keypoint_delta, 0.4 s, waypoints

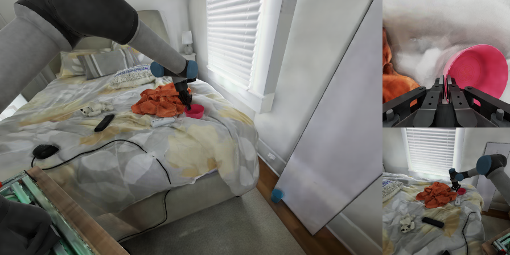R -53 417 798, 22 95 -21, 58 -30 -76, 4. Camera 452, -5 58 81, 100 8 0

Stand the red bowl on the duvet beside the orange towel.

R501511501501499495495502501
